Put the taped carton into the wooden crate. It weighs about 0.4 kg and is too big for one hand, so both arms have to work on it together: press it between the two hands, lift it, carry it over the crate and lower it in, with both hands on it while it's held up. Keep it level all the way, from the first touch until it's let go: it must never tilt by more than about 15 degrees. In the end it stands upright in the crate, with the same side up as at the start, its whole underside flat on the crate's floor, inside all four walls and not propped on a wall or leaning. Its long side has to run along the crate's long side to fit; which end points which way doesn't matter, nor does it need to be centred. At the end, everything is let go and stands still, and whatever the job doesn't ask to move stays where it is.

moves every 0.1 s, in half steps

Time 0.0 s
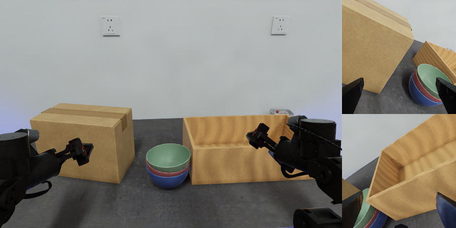C522 R564580394470526592579561508088 L442580383531519593586453481088

R481500506500498500460 L481506516500502502460
R465500511500496498460 L459512533500504502460
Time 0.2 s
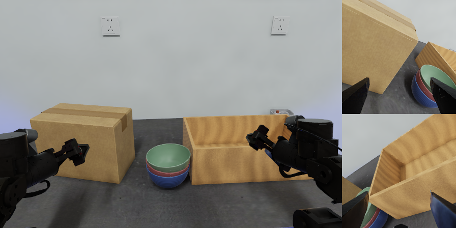C522 R561581395468527591579561510064 L439582385530521593586453483064

R458496519502498498460 L452512540502510504460
R460492523504500498460 L454506540505514506460
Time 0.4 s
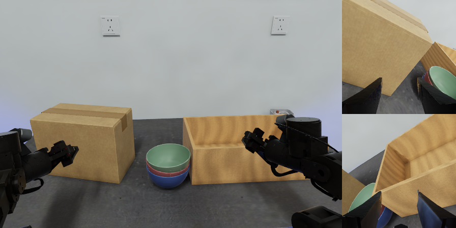C522 R556581396465528590579560512034 L433584389531522592586452483033

R458492523504500498460 L450506542505514508460
R477492514504500498475 L470500528505512508476
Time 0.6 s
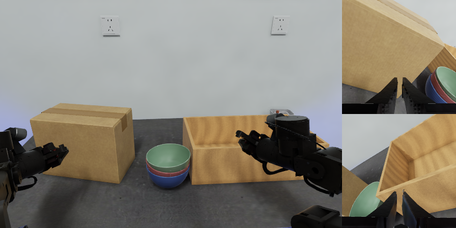C522 R552581398464528589580559513003 L429586393534523591586453481003

R475490516504500498494 L468496527507512509495
R462490519504498498500 L455500534505512508500
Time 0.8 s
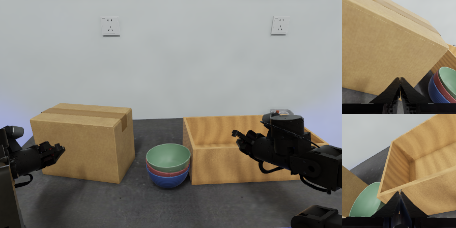C522 R549581399464529589580558514000 L425586396536523590586454478000

R452490520504496498500 L443508539503510508500
R471486516 L464502525505508508500
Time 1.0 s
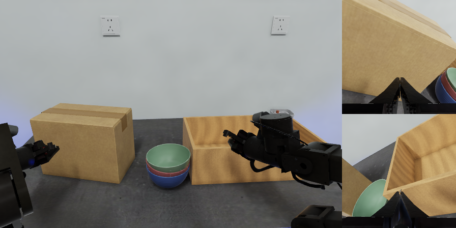C522 R544582400462529588581557516000 L419588399537524590586455477000

R471486516504498500500 L464502525505510508500
R460490519504496498500 L451504532503514508500
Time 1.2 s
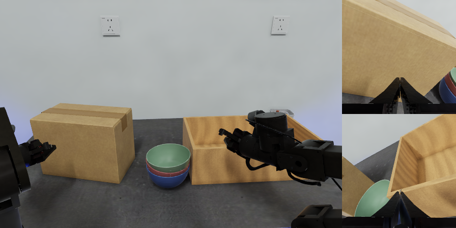C522 R541581402461529587581557517000 L415588402539524589586456474000

R450490522504492498500 L439510535503514508500
R469490515 L464508519501510506500
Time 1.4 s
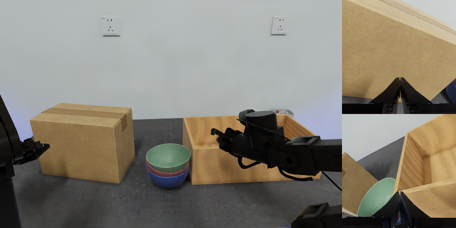C522 R536582403458530586580556520000 L409589405541525588586458472000

R466488517504496498500 L464508517501512506500
R454490520504492494500 L450510524501514506500
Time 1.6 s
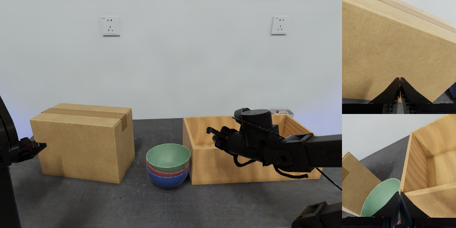C522 R533581405457530585581555521000 L405589407543526586586460469000

R444492523504490494500 L437514529499514508500
R463492515504494496500 L462510517500512506500
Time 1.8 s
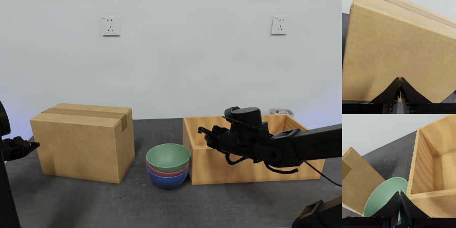C522 R528581406455530584581554524000 L398591410545528585586462467000

R460490517504492496500 L463510513500514506500
R450494522502490494500 L450510518500516504500
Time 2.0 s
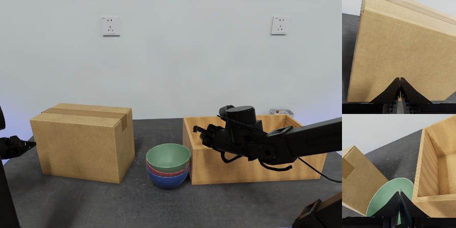C522 R524581408453531583581553526000 L394591412547529583586464463000

R438496523502486494500 L438512521500518506500
R457494514504490496500 L465510511500514504500
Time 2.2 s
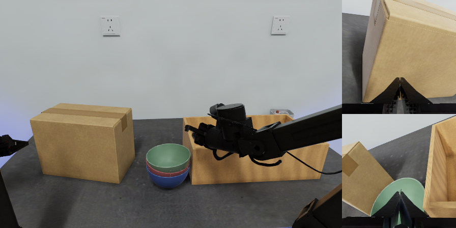C522 R518581410450532581581551530000 L387592414550531581585466460000

R452496516504488496500 L471506512500514502500
R440496523504486494500 L458502523498516504500
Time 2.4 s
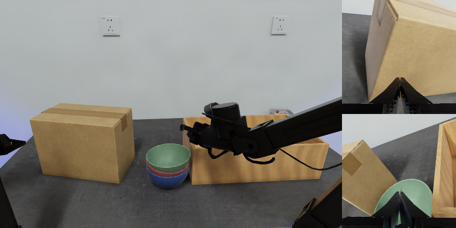C522 R514581411448532579580550533000 L383592416553532579584468456000

R428498526503484492500 L446506526498516504500
R451498516502490496500 L471510512498512502500
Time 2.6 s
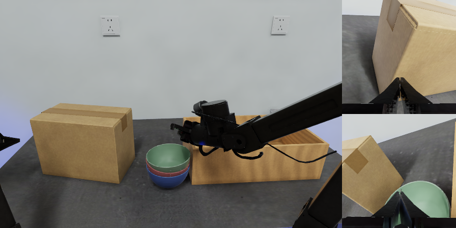C522 R507581413445532577579548537000 L378592419555534576583471453000

R452500518502490496500 L485506517496510500500
R440502523502488494500 L483498531496512502500
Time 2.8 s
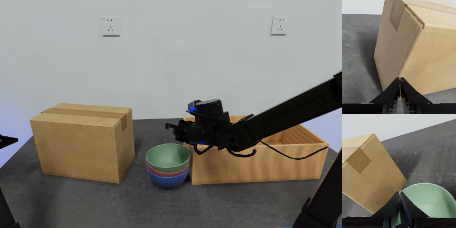C522 R503582415443533575579547539000 L375591421557535575582472450000

R428502526502486494500 L481498539496512502500
R452502516502490494500 L492506521496508498500
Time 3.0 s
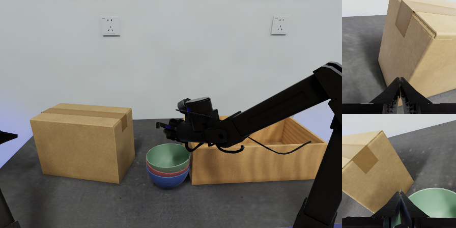C522 R496582417440534573578546543000 L373591425559536573581474448000

R452504518502492494500 L502502526494508498500
R440506523502490494500 L505494541496508500500
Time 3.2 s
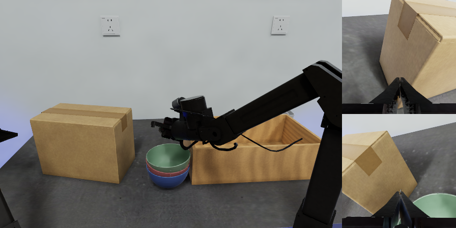C522 R492582419439534572577545545000 L372590428559537571580475446000

R432510524500488494500 L510492547496510500500
R452510516500492494500 L509500533494506496500
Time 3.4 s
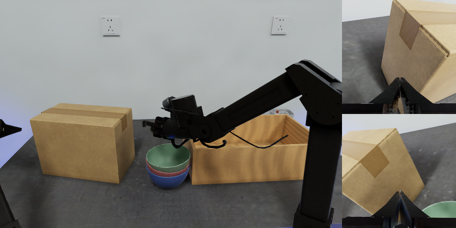C522 R485582421436534569576544548000 L373588433561538569579477443000

R461510515500494494500 L512502527493504493500
R463510513500496496500 L514500527492502495500
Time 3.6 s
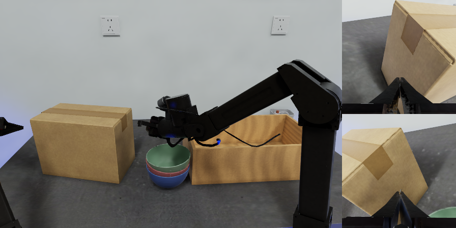C522 R482583422436535568576544549000 L374587435562539568579477443000

R465510513500496496500 L518500530494502496500
R473510510500496496500 L514502525496502496500
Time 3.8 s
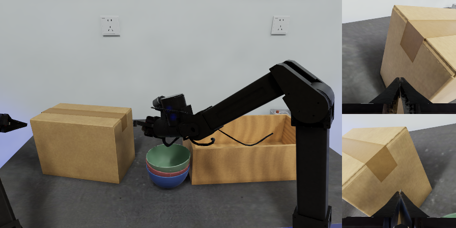C522 R479583423435535568575543550000 L375586438562540568578477442000

R479510510 L508506519496502496500
R481510508500496496500 L507508515494502496500
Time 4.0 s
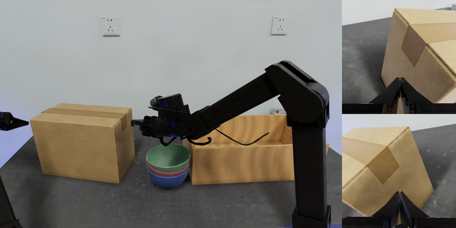C522 R477583424435535567575543551000 L376585440562540567578477442000

R481510506 L507508513495502494500
R483508507 L509508513495502494500
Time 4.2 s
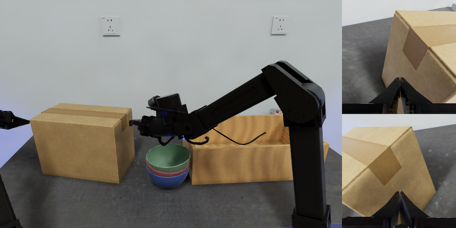C522 R475583425434535567574543551000 L376585441563540567578477441000

R483508507 L509508513495502494500
R485510507500498496500 L509508513494502496500
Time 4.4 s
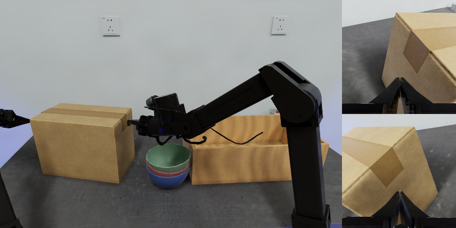C522 R474583425434535566574543552000 L376584442563540567577477441000

R492510505 L507510507494500496500
R496510502 L506512502497500494500
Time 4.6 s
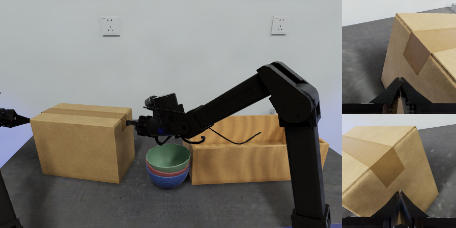C522 R473584426434535566574542552000 L377585443563540566577476441000

R498508502 L504510500496500496500
R498508502 L504506500
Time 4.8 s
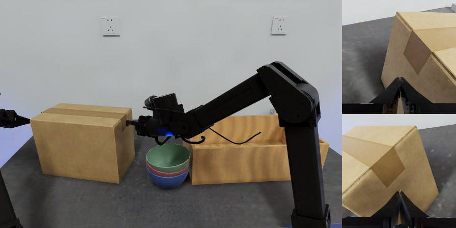C522 R473584425434535566574542552000 L377585443563540566577476441000

R498508502 L504506500
R498508502 L504506500
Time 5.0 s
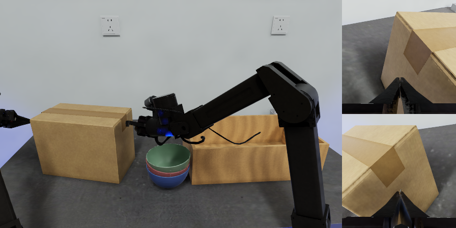C522 R473584426434536566574542552000 L377585443563541566577476441000

R500506502 L504506500
L502506500
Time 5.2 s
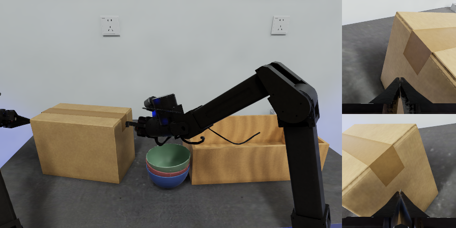C522 R473584426434536566575541552000 L377585443563541566577476441000

L500504500
L500504500
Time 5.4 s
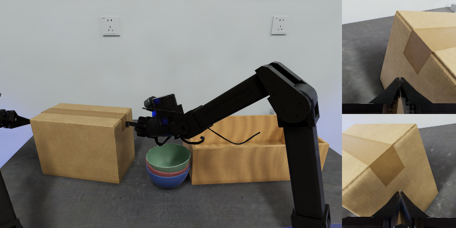C522 R473585426434536566575541552000 L377586443564541566577475441000

hold
hold
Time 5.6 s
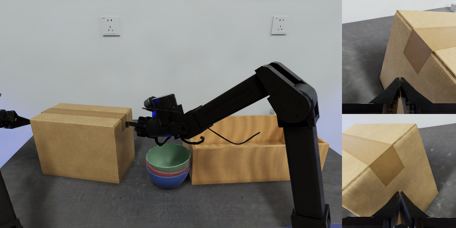C522 R473585426434536566575541552000 L377586443564541566577474441000

hold
R489504515506500499500 L515500513504506496500
R479508530510500497500 L528500526509512493500
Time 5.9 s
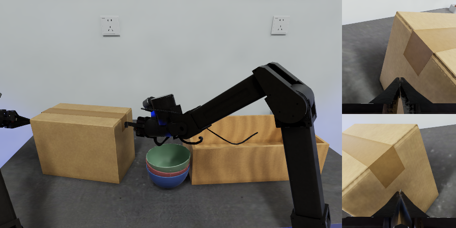C522 R471585427434536566575540553000 L378586444565539565575475439000

R475508538514500497500 L539502533511516489500
R475504540516500499500 L541502534509516489500
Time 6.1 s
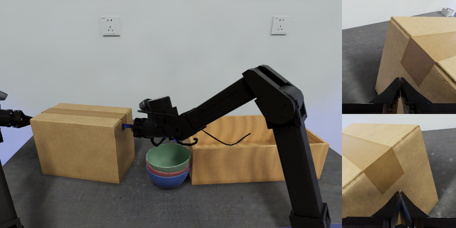C522 R469587431434534567575537555000 L382586448570534563571474435000

R471498530512502501500 L537500519507510493500
R470498518506502500500 L536500505
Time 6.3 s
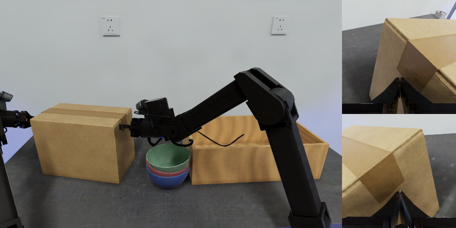C522 R466587434434531569575535556000 L386588449573532560568471433000

R473494506 L526496500
R478496498 L520486502
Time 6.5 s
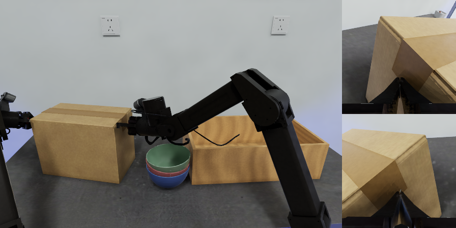C522 R464586435435531569575535556000 L388588449573532561568473432000

R480498494 L518486501
R482498495 L522488500
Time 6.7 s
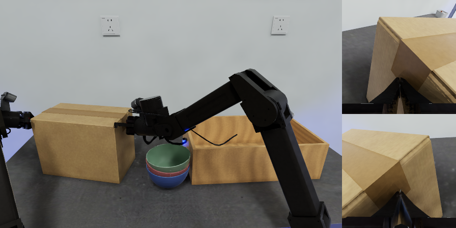C522 R463586435436531571577534554000 L389588449572532562569474433000

R486498495 L520488500
R489496491 L518484501
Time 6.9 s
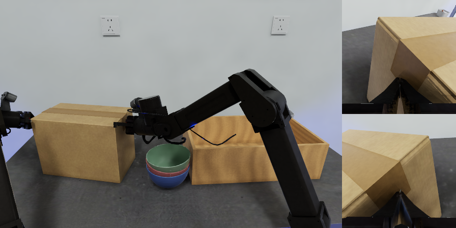C522 R463586436437531571578533553000 L389588449571533562570475433000

R489494489 L518482501
R487484489 L518474501
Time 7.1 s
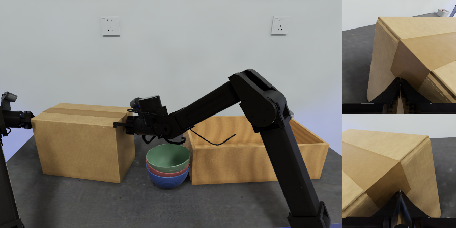C522 R463586436438532571578533553000 L389588449571534562570475433000

R487476489 L518464501
R487478489500494504500 L518466501
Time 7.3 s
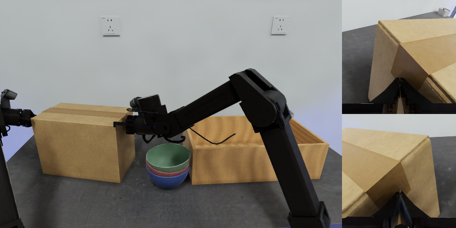C522 R463586436439533571579532553000 L389586449571534562570475433000

R487478487501494506500 L518476500500502494500
R485478489501494506500 L518484500502502494500
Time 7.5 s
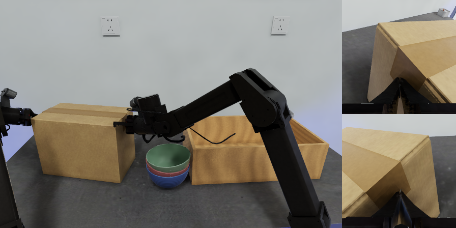C522 R463586436439534571579532553000 L389585449571534562571475434000

R485478489501494506500 L518484501502504494500
R487478489501494508500 L516482501502504494500
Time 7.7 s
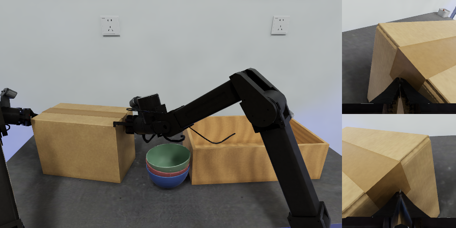C522 R463586436439534571579532553000 L389585449570535562571475434000

R487478489503494508500 L518484501502504494500
R487480489503494508500 L516488501502504494500
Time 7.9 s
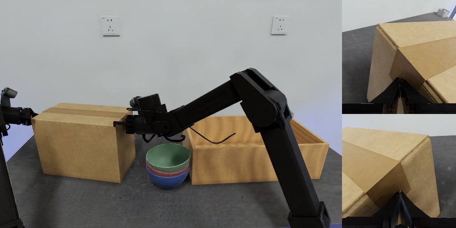C522 R463586436439534571579532552000 L389585449571535562570474434000

R487482491503494506500 L514488501502502494500
R487482491501494506500 L512488501502502494500
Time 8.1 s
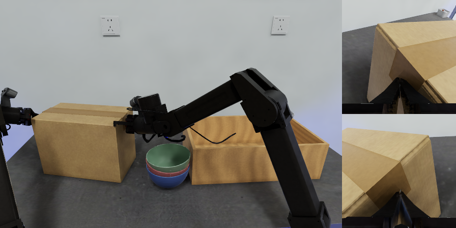C522 R463586436438533571579533553000 L389585449571534562570474434000

R487486491501494506500 L510488501502502496500
R487488491502494504500 L510488501
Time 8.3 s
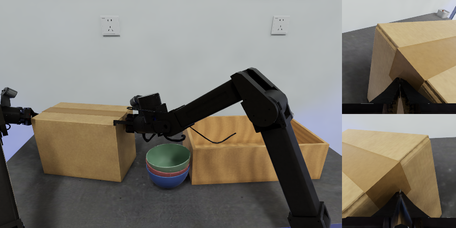C522 R463585436438533572578533553000 L389584449571534562570475434000

R487492491502494504500 L510492501
R489492491502494504500 L510492499
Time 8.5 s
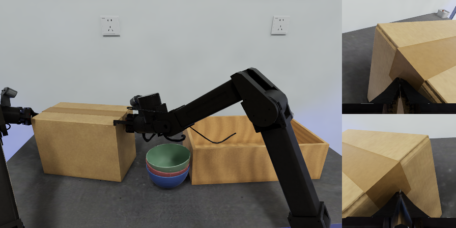C522 R463585436438532572578533553000 L389584449571534562570475434000

R489492491502494504500 L510492499
R489494491500494502500 L510492499
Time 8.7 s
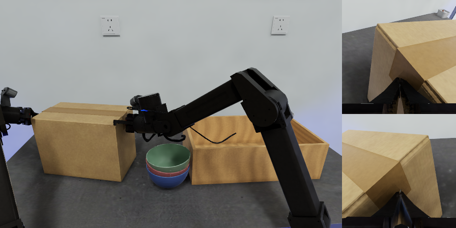C522 R463585436438532572578533553000 L389584449571534562570475434000

R489494491500494502500 L510492499
R489494491500494502500 L510492501
R489494491500494502500 L510492501
R489494491500494502500 L510492499
R489496491500494502500 L510492499
R489494491500494502500 L510492499
R488476495500492502500 L510474495502500496500
R486458499500488502500 L513456491502496494500
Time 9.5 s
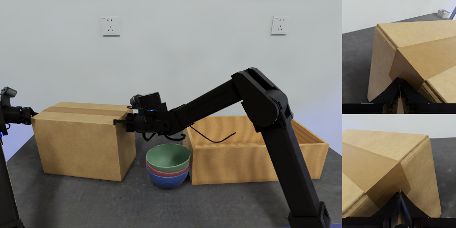C522 R464583436439533572579533552000 L389583449570534563571475434000

R488430505502484502500 L513428487500492494500
R488416503500478504500 L513410485500492494500
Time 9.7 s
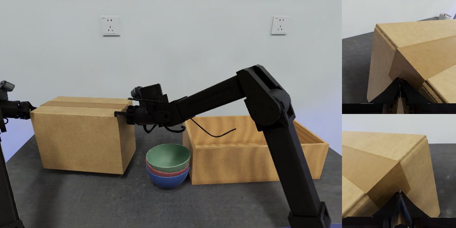C522 R464576439438532571578533553000 L390576448568533565573475436000

R492402499500474502500 L519396484500490494500
R496396498498474500500 L524388482500488494500
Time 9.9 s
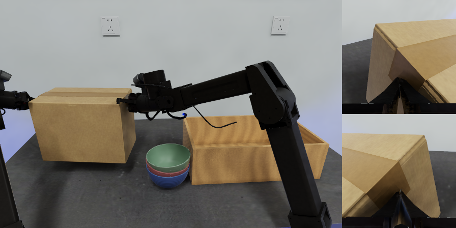C522 R466566441435532569576533556000 L390566446566532568575475439000

R506402495498474500500 L535390485502490494500
R515414491496476500500 L545400490502494496500
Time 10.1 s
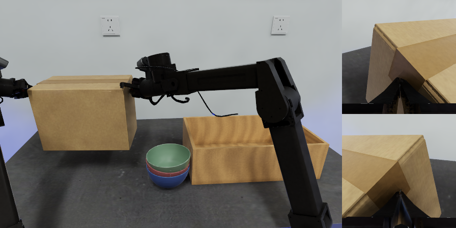C522 R468555443432530567573533559000 L393556444563531571577475442000

R529438490496480498500 L560420497502496496500
R541454489496482496500 L572432498
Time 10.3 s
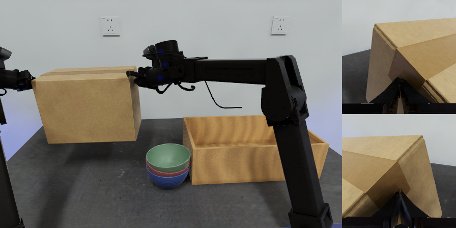C522 R473548445431531566573533560000 L398550444562531572578473444000

R547470490496482498500 L578446501
R547480488496482498500 L580456503506500499500
